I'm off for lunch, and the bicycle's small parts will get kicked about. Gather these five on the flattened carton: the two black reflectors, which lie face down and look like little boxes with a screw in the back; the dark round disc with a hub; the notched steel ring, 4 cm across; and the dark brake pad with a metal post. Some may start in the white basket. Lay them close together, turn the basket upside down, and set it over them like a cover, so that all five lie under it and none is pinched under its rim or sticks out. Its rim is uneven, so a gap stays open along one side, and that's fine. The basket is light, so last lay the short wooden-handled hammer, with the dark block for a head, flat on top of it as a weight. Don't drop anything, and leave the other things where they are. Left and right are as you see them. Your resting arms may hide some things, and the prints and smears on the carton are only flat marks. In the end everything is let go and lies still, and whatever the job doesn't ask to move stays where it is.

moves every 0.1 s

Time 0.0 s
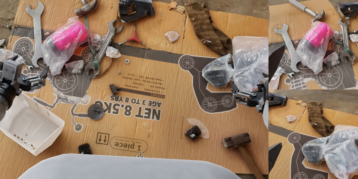C574 R587743330481559578597500523102e603675184 L426740341525554580595503469102e409685192

L514507490494496500495
L528513480487492500495
L546516470483490498490
L549517467481488499493
L550522462480487498489e438480526
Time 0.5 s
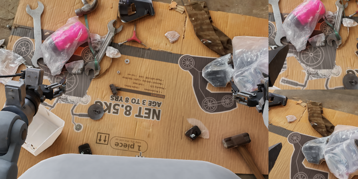C574 R587743330481559578597500523102e603675184 L439747331512571569599496487091e413687191

L548534448475487501492e434482542
L550547432470486500488e467498539
L546552424468484500491e497512531
L537554423470485500488e519518515
L529551430474487500492e529518501
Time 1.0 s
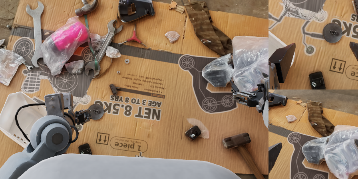C574 R587743330481559578597500523102e603675184 L456768301499594533599496515074e405687202

L516549438477487500489
L507547443478486500492
L503541450481488499491e511506502
L500535457485490500495e497501507
L496520479493495501500
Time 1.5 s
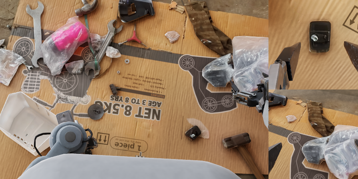C574 R587743330481559578597500523102e603675184 L459788276496600501594504535061e414692201

L499507493
L500501500
L500500499
hold
R494509493498491495495 L501512499499501500500
R488519486496481489495 L502524498499502500500
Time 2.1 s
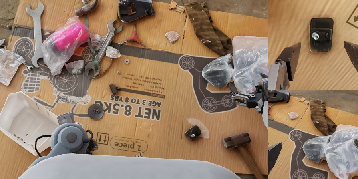C574 R585745328477561576595496532100e607673186 L459791275496600500594504535061e413692202

R485529479494473484490 L500529497e487501519
R482533476493470483492 L499528497e483500522
R482534475492468482489 L497517500500501502460
R481534475492468482492 L500506499500501501460
R481533476493468482489 L501501500500500500460e487497513
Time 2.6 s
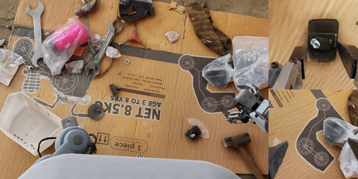C574 R576761317465580549559478578086e622664200 L459800274495600499594504534040e410692208

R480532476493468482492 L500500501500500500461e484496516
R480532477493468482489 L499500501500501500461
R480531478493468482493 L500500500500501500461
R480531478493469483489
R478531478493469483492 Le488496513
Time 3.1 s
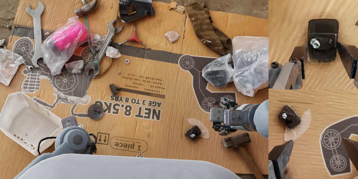C574 R567777305475595519498480598071e624667219 L459800274496600500594504534040e406691212

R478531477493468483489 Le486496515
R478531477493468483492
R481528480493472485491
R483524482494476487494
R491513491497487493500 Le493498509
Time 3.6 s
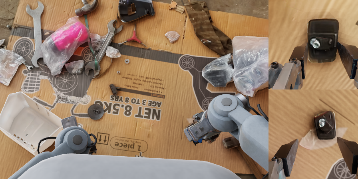C574 R558790296497600501449498586058e615678234 L459800274495600499594505533040e404690215

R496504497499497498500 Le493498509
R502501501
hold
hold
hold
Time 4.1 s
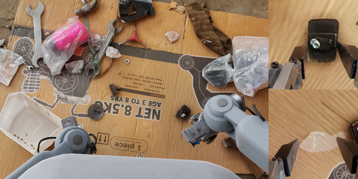C574 R558791295498600500448499586058e614678235 L459800274495600499594505533040e402690216

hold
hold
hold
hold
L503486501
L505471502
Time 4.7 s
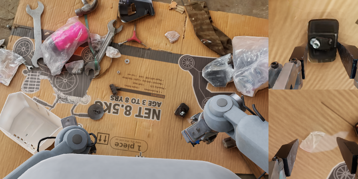C574 R558791295498600500448499586058e614678235 L459797274495600499594505534040e403690217

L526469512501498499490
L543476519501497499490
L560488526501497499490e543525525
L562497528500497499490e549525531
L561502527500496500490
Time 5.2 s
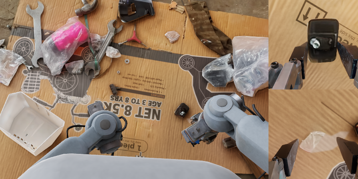C574 R558791295498600500448499586058e614678235 L484789284496600499592504539040e419698225

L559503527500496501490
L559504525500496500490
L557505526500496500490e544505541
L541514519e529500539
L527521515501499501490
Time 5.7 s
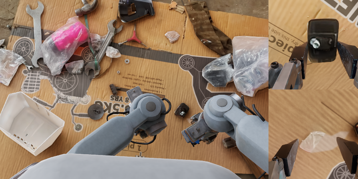C574 R558791295498600500448499586058e614678235 L511793295497600500589503545040e441703241

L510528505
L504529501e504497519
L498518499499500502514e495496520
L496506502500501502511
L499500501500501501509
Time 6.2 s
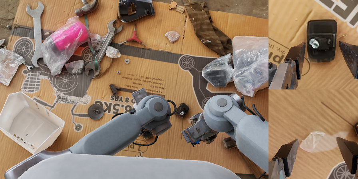C574 R558791295498600500448499586058e614678235 L513801296495600499589504545049e443702248

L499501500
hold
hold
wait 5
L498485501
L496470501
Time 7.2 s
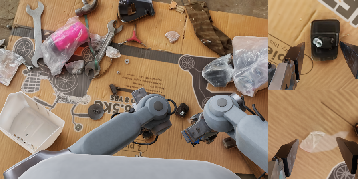C574 R558791295498600500448499586058e613679236 L512798296494600498589506545050e441701248

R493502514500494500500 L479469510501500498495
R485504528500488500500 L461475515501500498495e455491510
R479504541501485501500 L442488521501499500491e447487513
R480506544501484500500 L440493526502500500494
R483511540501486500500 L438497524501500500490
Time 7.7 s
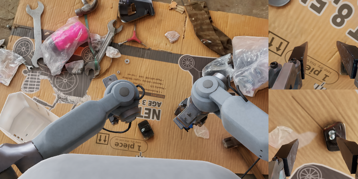C574 R549794311497600500430498571058e605683247 L488790304496600498589505545040e421697251

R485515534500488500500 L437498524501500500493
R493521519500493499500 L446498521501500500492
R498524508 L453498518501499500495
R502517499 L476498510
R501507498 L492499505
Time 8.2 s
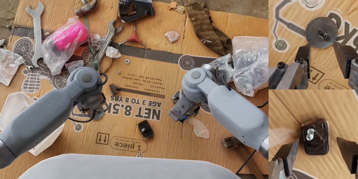C574 R546802318498600500424498565058e597686255 L467790312495600499589505545031e408691251

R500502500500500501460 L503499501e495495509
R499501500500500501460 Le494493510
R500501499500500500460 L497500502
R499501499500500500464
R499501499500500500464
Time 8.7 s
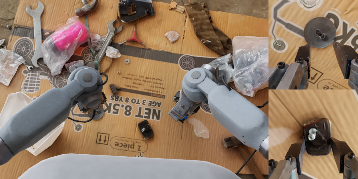C574 R546802318498600501424498565037e597686255 L467790312496600499589504545031e407690253

R499501499499500500464
hold
hold
hold
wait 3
R497484496 L500510500
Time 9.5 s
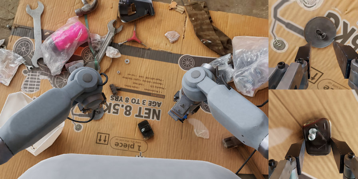C574 R546801318498600500424499565037e597686255 L468790312496600500589504545031e406690253

R494468494 L499520499
R474467483501506501490 L497526497
R455476469501511501490 L496527497
R441488454500512502490 L497518496499500501470
R437494452500512502490 L497508497499500501470
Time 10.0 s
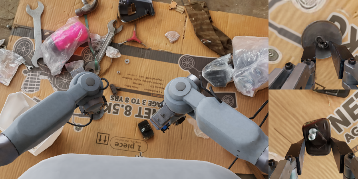C574 R529790306499600501436499577037e595689249 L467800312496600500589504545016e409691254

R438497450499512501490e476516489 L499502499500500501481
R438498450498513501490e473516490 L499501499500500501490
R452507461499510501490 L500501499500500500490
R464516469499507501490 L500501499500500500490
R483526483499504500490 L499501499e497497504
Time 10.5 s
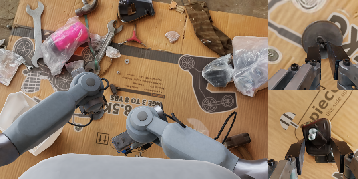C574 R505794287498600500452499587037e583697243 L467800312496600500589504545011e409691254

R493530491 Le497497505
R501520497500500500514
R501508497500500500511
R499501500500500500509e497502494
Re497502495
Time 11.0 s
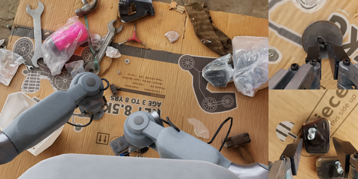C574 R504800286498600500452499588046e579698241 L467800312496600500589504545011e409690255

hold
hold
hold
hold
hold
hold
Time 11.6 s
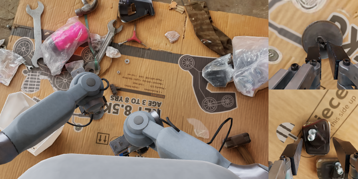C574 R504800286498600500452499588046e580698241 L467800312496600500589504545011e409691255

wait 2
R502486498 L504484498
R504472497 L509467497
R518470490 L538468496
R533475483 L561479493
R548489472500501500505 L564499490
